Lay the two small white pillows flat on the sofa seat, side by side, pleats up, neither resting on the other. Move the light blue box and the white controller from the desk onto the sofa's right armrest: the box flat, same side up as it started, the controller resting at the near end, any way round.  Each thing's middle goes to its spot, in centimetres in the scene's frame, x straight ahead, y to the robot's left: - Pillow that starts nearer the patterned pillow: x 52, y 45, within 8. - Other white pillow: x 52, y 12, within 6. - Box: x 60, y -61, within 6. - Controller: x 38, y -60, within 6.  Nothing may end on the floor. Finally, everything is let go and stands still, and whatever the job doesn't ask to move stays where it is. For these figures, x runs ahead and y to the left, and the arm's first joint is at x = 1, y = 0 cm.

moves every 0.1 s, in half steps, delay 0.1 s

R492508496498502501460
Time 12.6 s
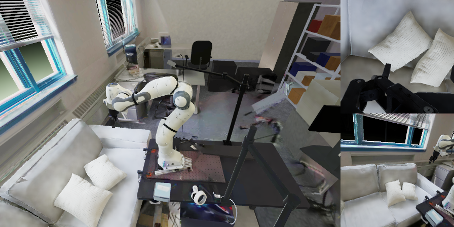C537 R389711492486599502505503400083e516629468

R484518492498504501460
R457542480496510505460
R436564468493514508460
R407594450490520510460
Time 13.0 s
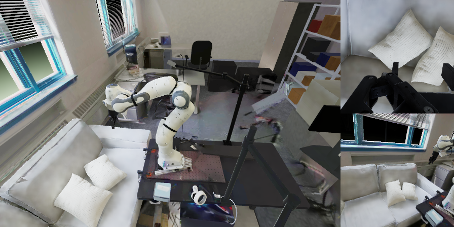C537 R386713492484599502503503400058e513628468

R389616439487524510460
R375630434487528510460
R369636433486530508465
R365638434484532509474
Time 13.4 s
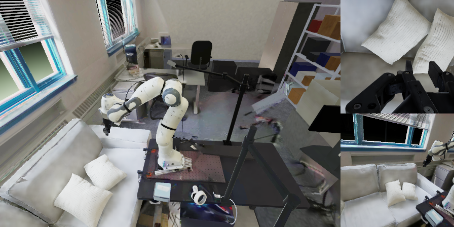C537 R372729484478598499492498400023e497624470

R361636435486532511482
R356632438486532511492
R352632436486532511500
R350634438484532512500
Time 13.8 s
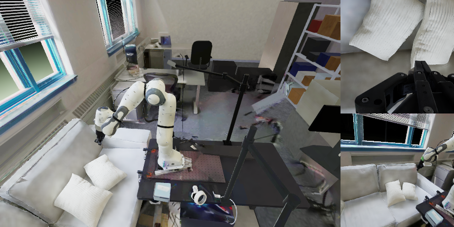C537 R354749475472596497478491403000e471625470

R349636436484532512500
R349640436484532512500
R349640436484532512500
R346642436485532514500
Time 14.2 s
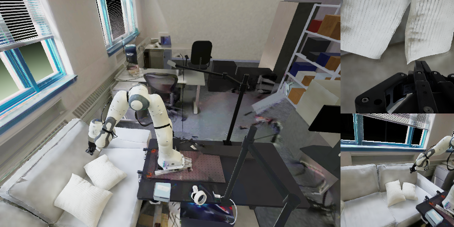C537 R336768466465594495465482408000e445635469

R346642436485532514500
R345642437485532514500
R344642440488532514500
R350648448488530514500
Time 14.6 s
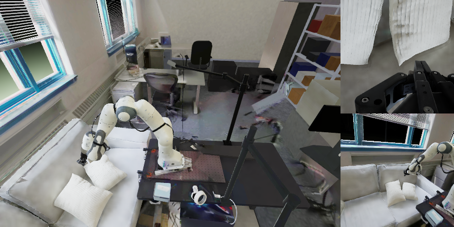C537 R317787456459591493453473416000e424653464

R355652454491526514500
R377650470494520512500
R395646484497514510500
R418626494499510508500
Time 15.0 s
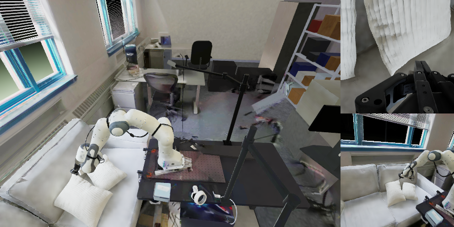C537 R302808448455589494445467423000e411676458

R433608501499508508500
R448578501499506506500
R457554500499504506500
R467530500
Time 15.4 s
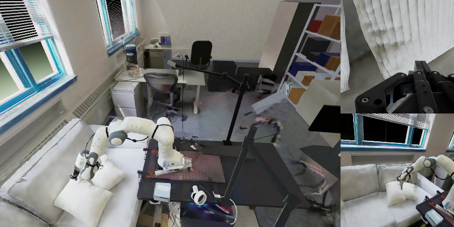C537 R295824448454588495444466424000e407694457

R476514501
R481506502
R487504502
R490504503
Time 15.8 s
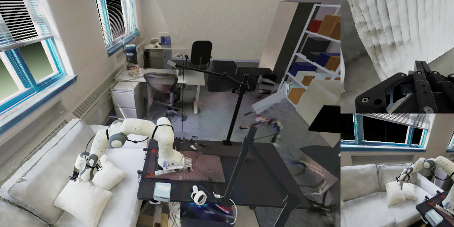C537 R292826448452588494445465424000e406698457

R492506503
R497508502
R498508501
R500504497
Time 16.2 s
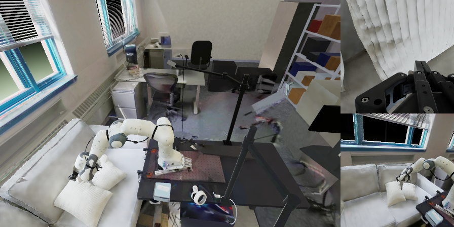C537 R291826449452587495444464425000e406699456

hold
hold
hold
hold
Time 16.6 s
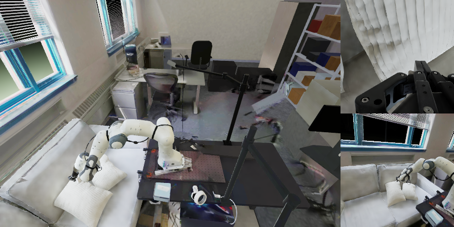C537 R291827448452587495444465425000e406700456

R502500503
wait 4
R503510500
R503522500
R503550500
R502574499
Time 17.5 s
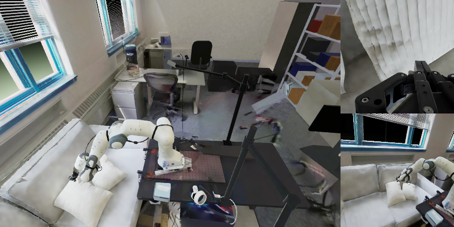C537 R292828448453588495443465425000e406701456

R496592498
R493600498
R489602498
R488604497
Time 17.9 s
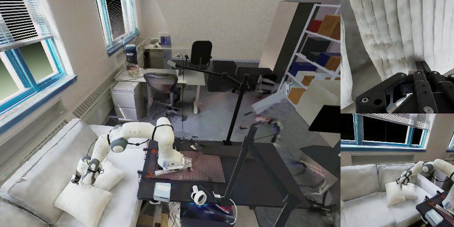C537 R294840448454589495443466425000e407711456

R484596499
R483588498
R483568498
R484550495
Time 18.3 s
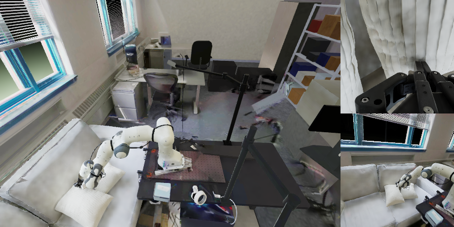C537 R294853448454589495442466426000e409725456

R485530496
R486516495
R492510486
R496508475501498502500
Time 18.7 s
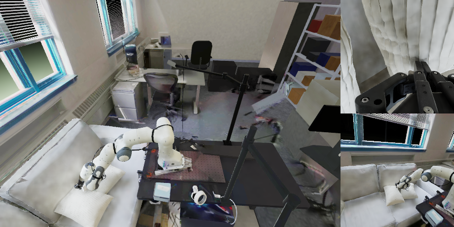C537 R293857448453588495443465425000e411733456

R503506450498496501500
R508506431498494501500
R513506418497494500500
R515508411497492500500
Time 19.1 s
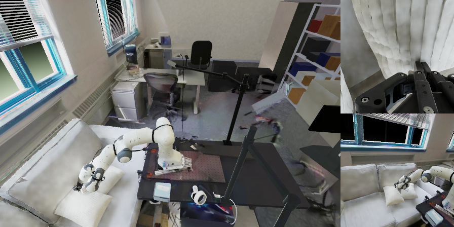C537 R293857441452588493445465424000e412734454

R520510410497492500500
R525512414496494498500
R527514420498494497500
R531518424498494497500
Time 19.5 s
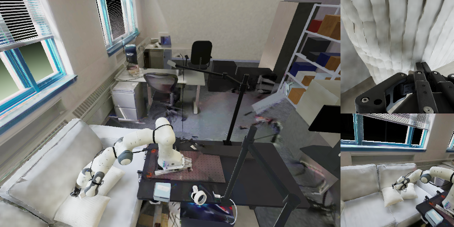C537 R294855428452587490448463423000e413734449

R528518441
R529522456
R522520476
R514516492
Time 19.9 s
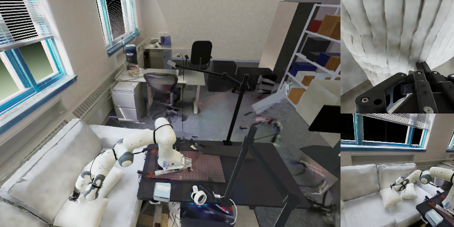C537 R295855419452587488450462422000e414734445

R510514500
R508512504
R508512504
R508512504
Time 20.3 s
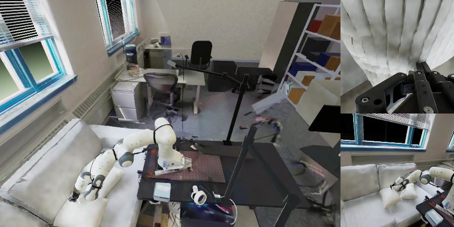C537 R295854418453587488450462422000e414734445

R508512504
R508512504
R507512502
R507512502
R506510501
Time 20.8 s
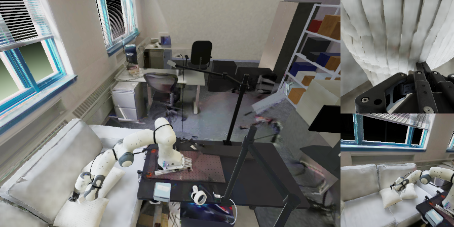C537 R295855419453588488450463422000e414734445

R506510501
R504508499
R503506498
R503506498
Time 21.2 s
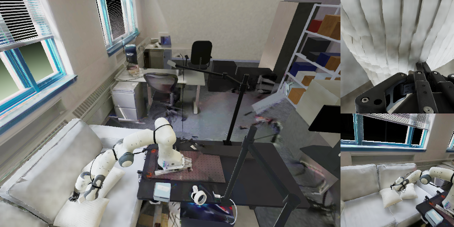C537 R296855419454588488449463422000e414734445

R503504498
R503504498
R505502496
R504502495
R505502496
R505502496
R504502495
R504502495
R505502496
R505502484
R508502471497498500500
R516502445497496500500
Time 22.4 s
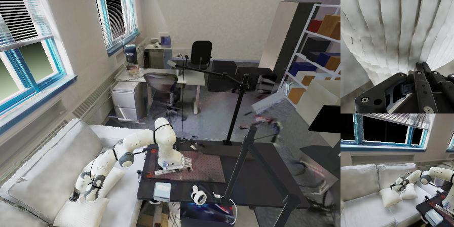C537 R296856419453588488449463422000e415735445

R524504422496494501500
R531504404496492501500
R536504398496492501500
R539506403496492498500
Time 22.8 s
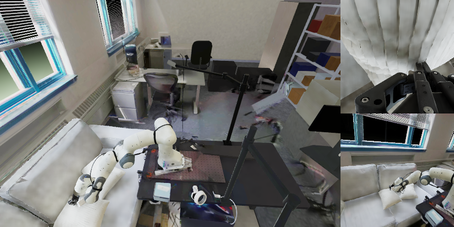C537 R298855410454588486452462421000e416735442

R541506409496494498500
R550508420498494497500
R559510428496496495500
R577508452500498490500
